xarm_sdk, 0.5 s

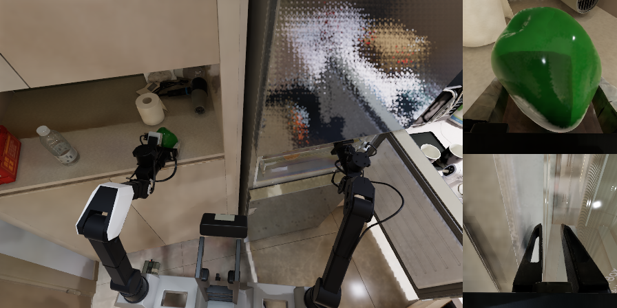R 572 -411 272, 96 25 16, 15 4 -99, 20. L 478 255 290, 97 -14 -22, -14 -99 -1, 80. Camera -94 -30 1048, 57 4 -82, 6 -100 -1
right.set_servo_cartesian([572.2, -411.3, 272.3, -80.8, 0.1, -75.5])
right.set_gripper_position(169)
left.set_servo_cartesian([477.8, 254.8, 290.2, -177.8, -77.1, -10.2])
left.set_gripper_position(671)

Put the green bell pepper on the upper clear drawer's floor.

right.set_servo_cartesian([506.3, -429.0, 271.8, -86.8, -0.1, -75.3])
right.set_gripper_position(0)
left.set_servo_cartesian([475.9, 254.8, 300.2, -177.8, -76.8, -10.2])
left.set_gripper_position(329)
